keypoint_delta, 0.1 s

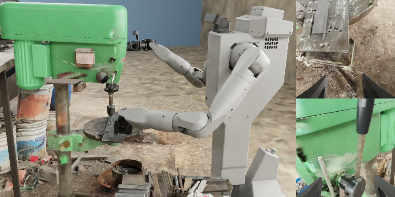R -149 312 2269, -80 0 -61, -60 14 79, 69. L -149 758 1832, -11 74 66, 99 12 3, 48. Camera 926, 0 28 96, 100 0 0

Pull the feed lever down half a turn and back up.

R462449523508489498507486485 L500500500505501500496500500
